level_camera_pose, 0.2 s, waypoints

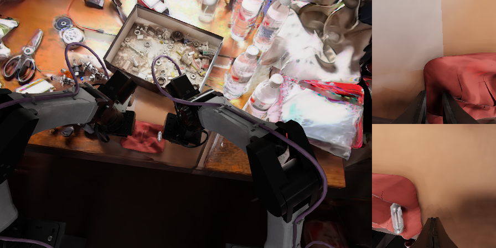R 64 828 291, -24 97 -1, 96 23 -17, 0. L -76 836 317, 24 97 10, 96 -22 -15, 16. Camera 850, 11 92 38, 99 -12 0
R516707323476597499596523483000 L481709329524597510596478485016

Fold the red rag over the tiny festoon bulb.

R514706325473596503595527485000 L480711329521597509597480485011
